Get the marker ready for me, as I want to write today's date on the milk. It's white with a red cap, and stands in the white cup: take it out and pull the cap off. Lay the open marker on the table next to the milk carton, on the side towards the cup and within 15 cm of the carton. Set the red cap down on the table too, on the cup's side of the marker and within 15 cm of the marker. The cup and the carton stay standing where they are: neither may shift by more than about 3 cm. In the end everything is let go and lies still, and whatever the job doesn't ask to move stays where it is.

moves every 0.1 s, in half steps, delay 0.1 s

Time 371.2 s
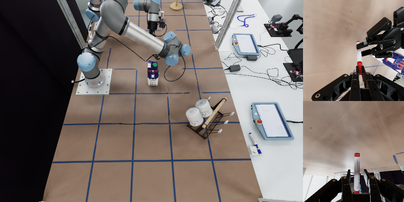C561 R504732490437558551438500422034 L496718495490582444530448420011

R498504502500500500472
R498502502500500502486
R498502502500500502487
R498502502500500502487 L498498502
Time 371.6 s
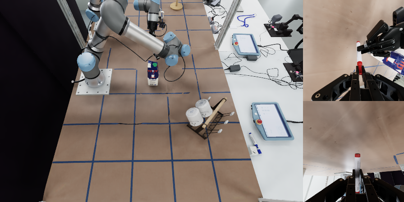C561 R504732490436558551438500422014 L495718495490582444530448420011

R498500500500500500487 L496494502
L494488506
L492484506
L490480508
L490480508
L492484508
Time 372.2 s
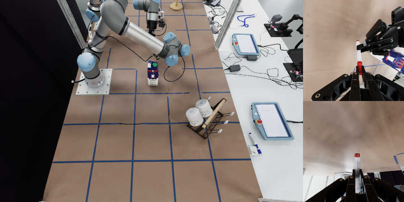C561 R504733490436558551438500422014 L494716496490582444530448420011

L492486506
L492488506
L494488506
L494488506
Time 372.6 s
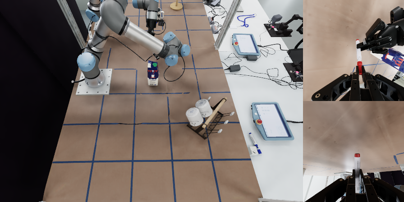C561 R504732490437558551438500422014 L493715497490582444530448420011

L494488506
L494490506
L494490506
L496492504
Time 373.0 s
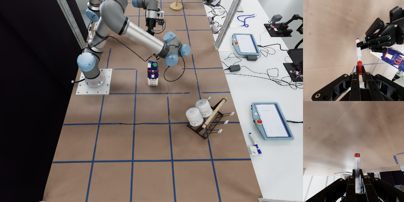C561 R504732490437558551438500422014 L493713497490582444530448420011

L496492504
L496492504
L496494504
L496494504
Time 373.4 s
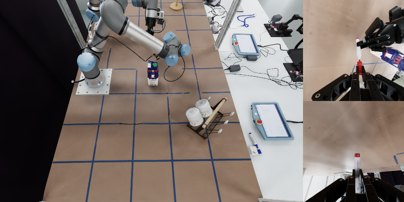C561 R504732490437558551438500422014 L492712498490582444530448420011

L496494504
L496494504
L496492504
L496492504
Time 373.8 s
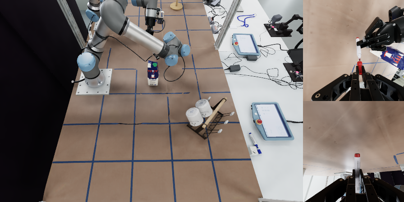C561 R504732490437558551438500422014 L492711498490582444530448420011

L496492504
L496494504
L498496502
hold
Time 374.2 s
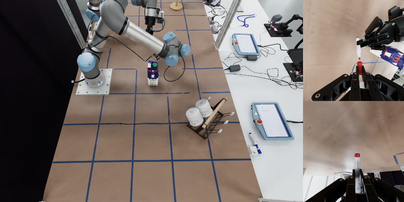C561 R504732490437558551438500422014 L491711498490582444530448420011

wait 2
R500506492498490492490 L502512502502496506490
R498510484498480482490 L506522504506492514490
R498514478496470472490 L508532506508486518490
R498516472496464466490 L510542506510484524490
R496518470496462462490 L512546508512482524490
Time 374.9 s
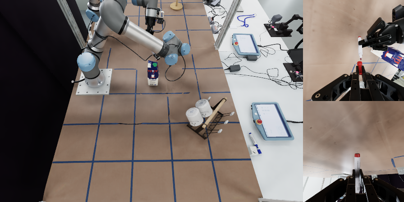C561 R504733489437562546443503418014 L492712499488582445534451420011

R498518468496460462490 L512548508512480526490
R498518468496460460490 L512548506512480526490
R498518468496460460490 L512548506512480526490
R498518468496460460490 L512548504512480526490
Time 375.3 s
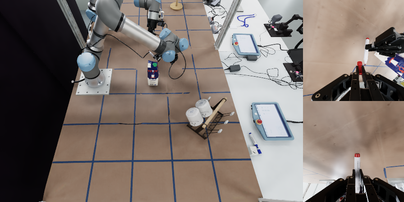C561 R504736485441573535458509410014 L493717500484584447545459421011

R498518468496458460490 L512548502512480526490
R498518468496458460490 L512550500512480524490
R498518468496458460490 L512550498512482524490
R498518468496458460490 L512550496512482524490
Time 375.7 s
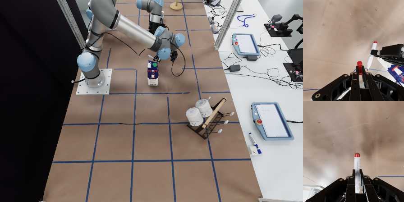C561 R503739480450584523478514403014 L494723500479584450556469423011

R498516468494460460490 L512548494512482524490
R498516468494460460490 L512548492512482524490
R498516468494460460490 L512548490512482524490
R498516468496458460490 L510548488512482522490
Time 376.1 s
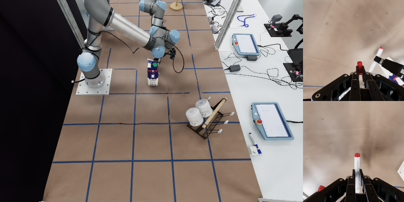C561 R503741477460590515495514401014 L495728499475584452564477426011

R498518468496458460490 L510548486512484522490
R498516468496458460490 L510548486510484522490
R498516468496458460490 L508546484510484522490
R498516470494460460490 L508546482510484520490
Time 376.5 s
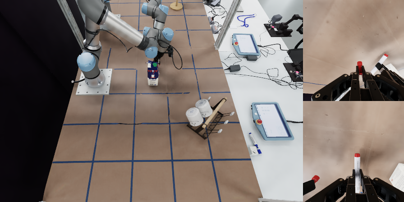C561 R503743473474596507514511402014 L497733498471584454570486430011

R498516470494460460490 L508546480510486520490
R498518470496462462490 L508546480508486518490
R498520470496462464490 L508546480508488516490
R498522472496472472490 L508546484506490512490
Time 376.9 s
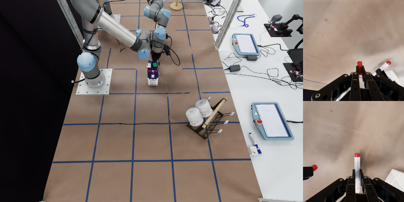C561 R503745470489599502532506405014 L498738496467583455575495434011

R498524476498480480490 L508548486504494510490
R498524482498488488490 L506542490504496506490
R498522488500494492490 L504536492
R498516494 L502526494
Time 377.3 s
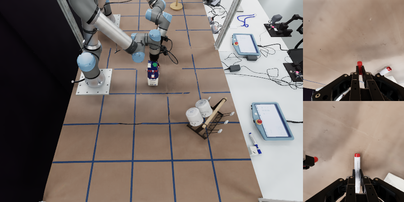C561 R503748467498600500541501409014 L499743495465582456577500437011

R498512496 L502518496
R498506498500498500525 L500512498500500500523
R498504500500500500525 L500508498500500500523
R498502500500500500525 L500506498500500500523
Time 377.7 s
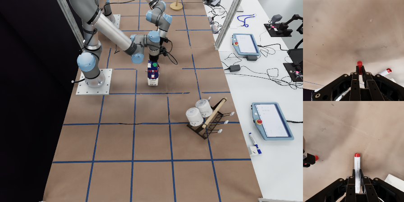C561 R503749466500600500542500409014 L499745494464583456578500437011

R498502500500500500525 L500506500500500502523
R500466500500500500517 L506476508500500502519
R500430500 L514444518
R500396500 L522414526
